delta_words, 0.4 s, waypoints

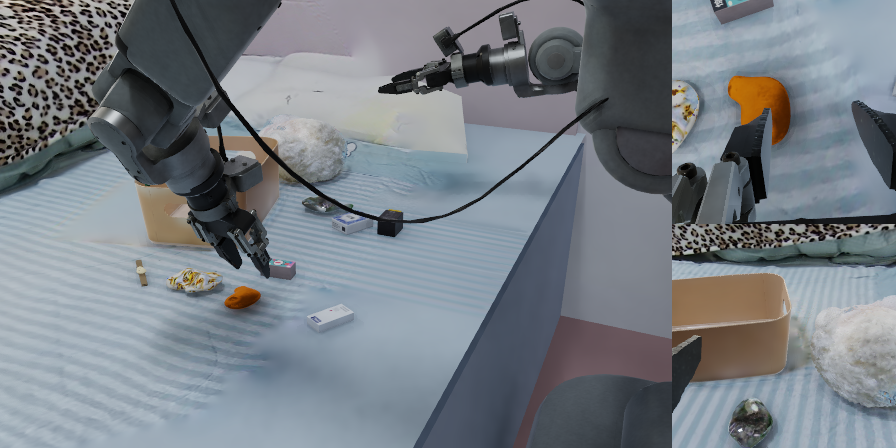R 87 270 1258, -93 25 28, 29 1 96, 100. L -115 425 846, 26 88 40, 84 0 -55, 44. Camera 499, 0 39 92, 100 0 0

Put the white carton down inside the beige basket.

L right 78 up 2 near 37 tipaway 1 cw 22 open 8
